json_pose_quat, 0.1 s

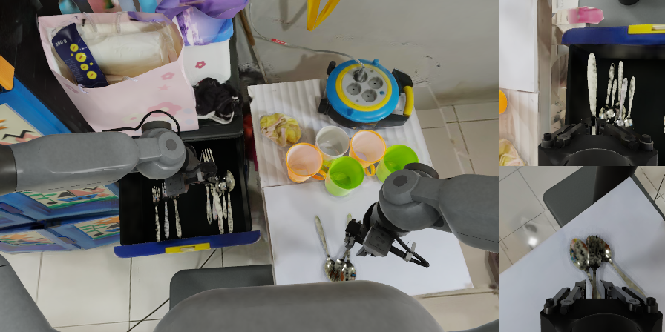R 227 -265 66, -12 7 -99, 54 84 -1, 24. L 431 53 26, 8 -31 -95, -9 95 -31, 8. Camera 102 -17 976, 36 -2 -93, -6 -100 0
{"right": {"position": [0.227, -0.265, 0.066], "rotation": [0.067, -0.283, -0.957, -0.014], "gripper": 0.024}, "left": {"position": [0.431, 0.053, 0.026], "rotation": [0.033, -0.053, 0.986, -0.157], "gripper": 0.008}}

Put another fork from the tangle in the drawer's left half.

{"right": {"position": [0.230, -0.261, 0.066], "rotation": [0.066, -0.284, -0.956, -0.020]}, "left": {"position": [0.436, 0.057, 0.024], "rotation": [0.033, -0.054, 0.986, -0.155], "gripper": 0.000}}
